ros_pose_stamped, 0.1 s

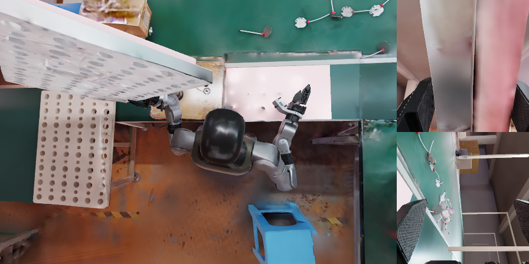R 268 -263 165, 98 -22 -2, 1 -4 100, 82. L 137 342 312, -4 61 79, 100 8 -2, 58. Camera -1 -5 1076, 5 12 -99, 17 -98 -11
right_pose: {position: {x: 0.2682, y: -0.2633, z: 0.1647}, orientation: {x: 0.565, y: 0.434, z: 0.449, w: 0.539}}
right_gripper: {position: 0.0821}
left_pose: {position: {x: 0.1371, y: 0.3424, z: 0.3123}, orientation: {x: -0.223, y: -0.230, z: -0.639, w: 0.699}}
left_gripper: {position: 0.0579}

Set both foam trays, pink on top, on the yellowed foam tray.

right_pose: {position: {x: 0.2682, y: -0.2636, z: 0.1650}, orientation: {x: 0.564, y: 0.434, z: 0.448, w: 0.540}}
right_gripper: {position: 0.0819}
left_pose: {position: {x: 0.1325, y: 0.3779, z: 0.3093}, orientation: {x: -0.224, y: -0.283, z: -0.650, w: 0.669}}
left_gripper: {position: 0.0158}
